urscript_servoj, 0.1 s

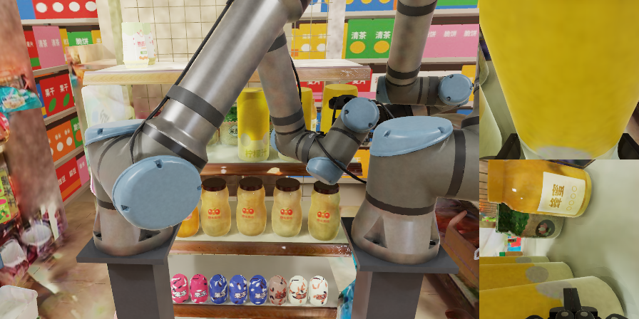R joints -106 -117 -119 -54 157 -28, 482 -268 77, 13 91 -38, 6 -39 -92, 0. L joints -143 -131 -119 28 132 -30, 418 -220 52, 87 -5 -48, -6 -100 0, 87. Camera -574 -11 380, 93 8 -36, 7 -100 -2
servoj([-1.8459, -2.0488, -2.0792, -0.9439, 2.7330, -0.4951]) # right
rq_move(254) # right
servoj([-2.4899, -2.2937, -2.0803, 0.4974, 2.2985, -0.5270]) # left
rq_move(1) # left

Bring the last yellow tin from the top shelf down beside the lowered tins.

servoj([-1.8396, -2.0552, -2.0703, -0.9787, 2.7258, -0.5218]) # right
rq_move(255) # right
servoj([-2.4929, -2.2961, -2.0708, 0.4836, 2.3069, -0.5421]) # left
rq_move(116) # left
